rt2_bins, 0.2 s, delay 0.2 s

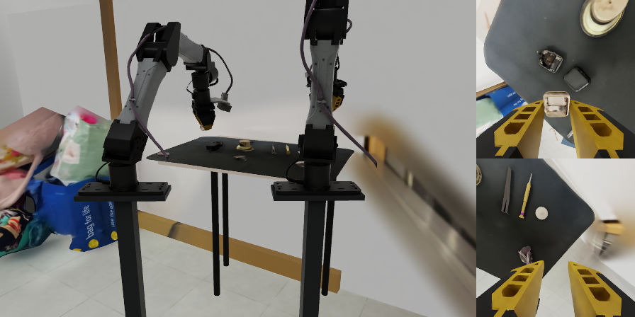R 323 -321 162, 22 -7 -97, 23 -97 12, 34. L 462 74 86, 19 -6 -98, -91 -37 -15, 32. Camera -806 -43 312, 96 0 -27, 0 -100 0

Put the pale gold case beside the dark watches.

0 128 128 128 128 128 128 163 133 132 115 128 131 136 179
